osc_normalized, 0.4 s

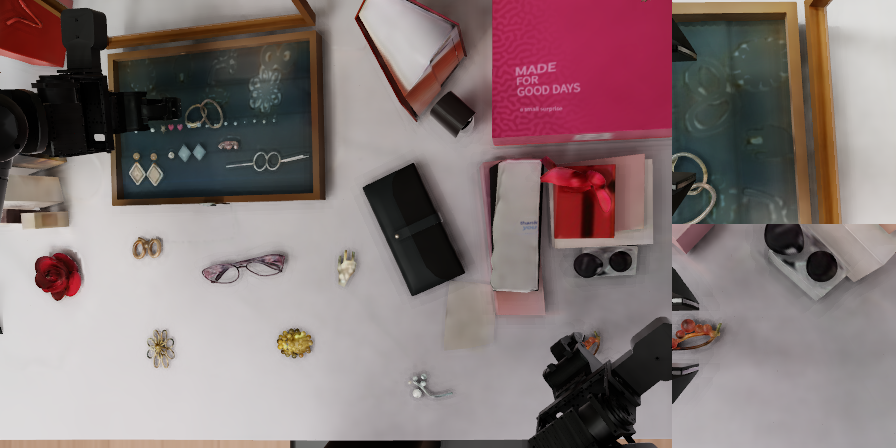R 125 -325 34, 15 -14 -98, -70 -71 0, 40. L 468 305 57, 21 1 -98, -3 -100 -1, 80. Camera 309 -216 876, -2 27 -96, 1 -96 -27

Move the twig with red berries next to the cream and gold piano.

[0.000, 0.000, -0.067, 0.000, 0.000, 0.000, 0.28, -0.049, -0.343, 0.004, 0.010, -0.002, -0.013, -0.51]
